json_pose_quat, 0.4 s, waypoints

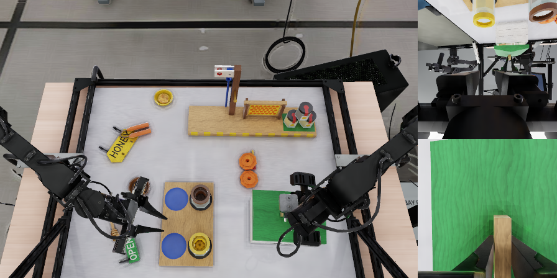R -133 -219 149, 3 25 -97, 100 -5 1, 12. L -171 118 209, -21 -90 -38, 97 -23 1, 25. Camera -314 8 1000, 43 -1 -90, 0 -100 1
{"right": {"position": [-0.133, -0.219, 0.149], "rotation": [0.084, -0.719, -0.683, -0.098], "gripper": 0.012}, "left": {"position": [-0.171, 0.118, 0.209], "rotation": [0.348, 0.652, 0.516, -0.433], "gripper": 0.025}}

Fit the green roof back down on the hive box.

{"right": {"position": [-0.132, -0.220, 0.148], "rotation": [0.087, -0.718, -0.684, -0.097], "gripper": 0.000}, "left": {"gripper": 0.024}}
